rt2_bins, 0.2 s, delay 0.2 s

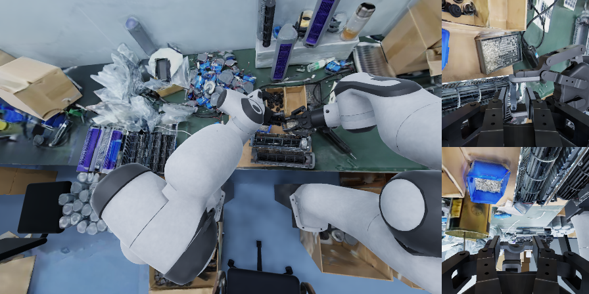R 328 -131 186, 0 85 -53, -100 0 1, 38. L 333 -102 203, 0 -71 -71, 0 -71 71, 23. Camera 47 31 939, 22 18 -96, 4 -98 -17

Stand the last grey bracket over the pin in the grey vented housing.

0 128 128 128 128 128 128 254 128 128 128 128 128 128 188
